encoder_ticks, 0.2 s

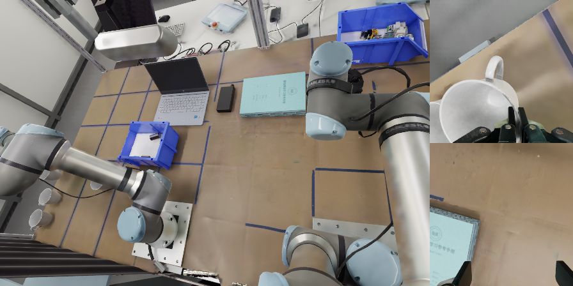R joints 86 -104 121 -120 -86 73, 438 -251 236, 21 5 -98, -95 -23 -22, 88. L joints -11 -129 -69 -67 102 20, 223 1099 129, -19 11 -98, 84 -50 -22, 7. Camera 4 -215 927, 39 37 -84, 15 -93 -34
3028,863,3428,683,1067,2878,88,1919,585,1260,1282,3203,2273,7

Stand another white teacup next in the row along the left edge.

3028,863,3428,683,1067,2878,88,1922,583,1263,1281,3201,2271,0
